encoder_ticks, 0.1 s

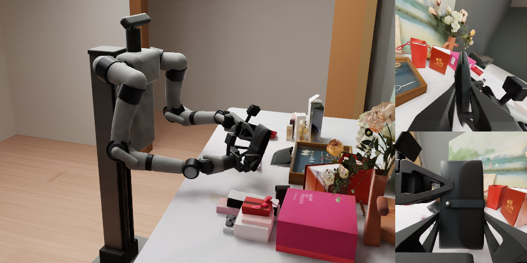R joints 15 18 -15 -106 12 -13 -30, 549 -19 125, 70 69 14, 70 -71 0, 80. L joints 14 21 -12 -126 32 22 -22, 548 16 178, 70 -71 0, -66 -66 36, 24. Torso joints 598. Base. Camera 972 -1628 818, -36 87 -34, 93 38 0
2217,2255,1882,839,2180,1898,1709,80,2206,2289,1916,616,2409,2299,1797,24,598,0,0,2048

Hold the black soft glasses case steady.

2217,2255,1882,839,2180,1898,1709,72,2206,2289,1916,616,2409,2299,1797,18,598,0,0,2048
